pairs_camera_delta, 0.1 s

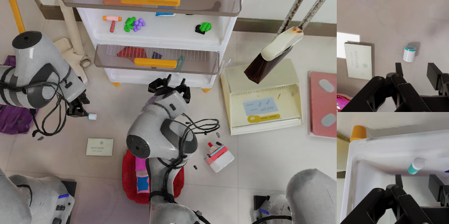R 27 -107 942, 29 -57 77, -94 -30 14, 46. L -284 -14 944, 13 45 88, -2 -89 46, 44. Camera 973, 0 -33 -94

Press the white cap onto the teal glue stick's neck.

R: position x=-7 y=-11 z=+13 rotation rx=+2.6 ry=-0.5 rz=-0.2 grip=+1 | L: position x=+6 y=+4 z=+7 rotation rx=+0.0 ry=+1.1 rz=+1.6
